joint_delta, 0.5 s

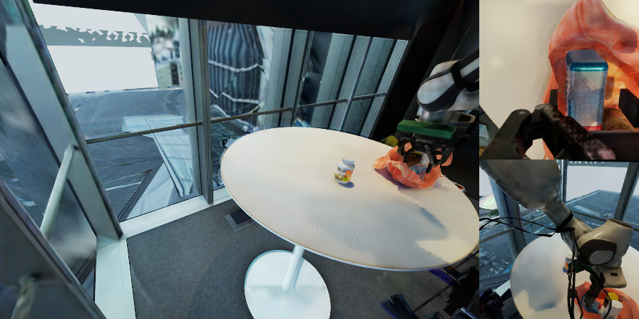R joints -21 26 -12 -117 0 135 59, 474 -312 65, -13 0 -99, 99 0 -13, 66. Camera 291 550 427, 74 -45 -50, -51 -86 2

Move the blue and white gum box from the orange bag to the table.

R498507502485504523493501
